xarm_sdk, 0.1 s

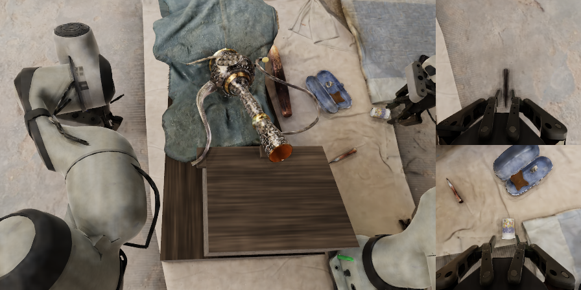R 446 -665 31, 2 26 -96, 98 -18 -3, 52. L 378 245 19, -24 6 -97, 23 97 0, 30. Camera -1 -2 885, 37 -10 -92, -4 -100 9
right.set_servo_cartesian([445.7, -664.8, 30.6, -178.2, -15.3, 79.4])
right.set_gripper_position(505)
left.set_servo_cartesian([378.3, 244.9, 19.3, 179.7, -14.2, 166.9])
left.set_gripper_position(290)

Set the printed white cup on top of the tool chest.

right.set_servo_cartesian([454.8, -659.5, 22.5, -179.9, -16.7, 79.7])
right.set_gripper_position(503)
left.set_servo_cartesian([378.4, 245.0, 19.3, 179.7, -14.2, 166.9])
left.set_gripper_position(287)
